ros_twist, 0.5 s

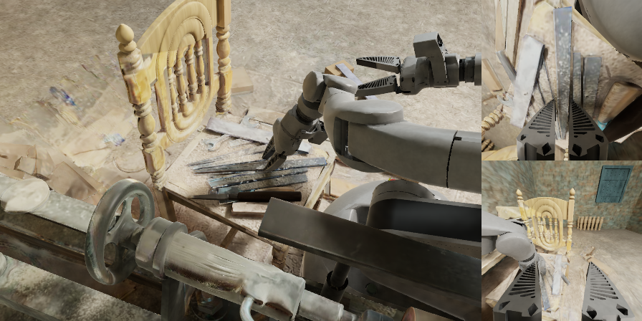R 338 -274 287, 93 -3 -36, -3 -100 1, 119. L 515 -140 23, 37 1 -93, -40 90 -15, 33. Camera 316 634 981, 22 -60 -77, -94 -34 0

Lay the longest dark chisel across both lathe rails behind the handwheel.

right_twist: {linear: {x: 0.000, y: 0.000, z: 0.000}, angular: {x: 0.00, y: 0.00, z: 0.00}}
right_gripper: {position: 0.119}
left_twist: {linear: {x: 0.001, y: -0.003, z: -0.007}, angular: {x: 0.00, y: 0.00, z: 0.00}}
left_gripper: {position: 0.034}
